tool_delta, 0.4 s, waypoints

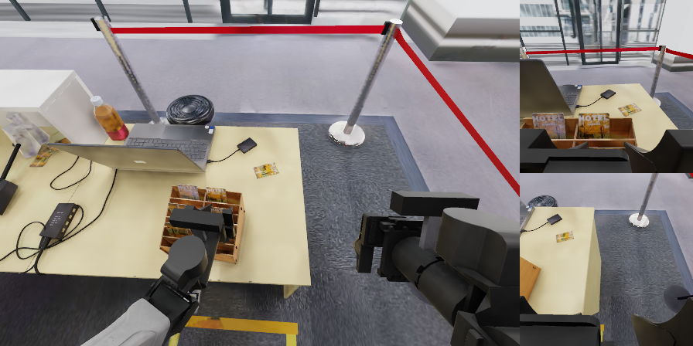R 223 415 109, 4 69 72, 100 -2 -4, 74. L -105 509 233, 12 15 98, 99 1 -13, 51. Camera 644, 0 82 57, 100 0 0

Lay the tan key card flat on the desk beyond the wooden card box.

R500500500 L555500492500500500494
